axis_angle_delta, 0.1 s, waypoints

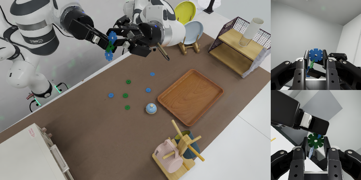R 562 -202 637, 100 5 6, 0 -67 74, 32. L 569 -183 659, 5 -89 46, -95 10 31, 32. Camera 877 -376 957, -42 36 -83, 65 76 -1

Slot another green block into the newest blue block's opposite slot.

right position: 0.0 0.0 0.0; rotation: 0.71 -0.64 0.30 0.2; gripper: 4.2
left position: 0.0 0.0 0.0; rotation: 0.21 -0.84 0.50 0.3; gripper: 0.0
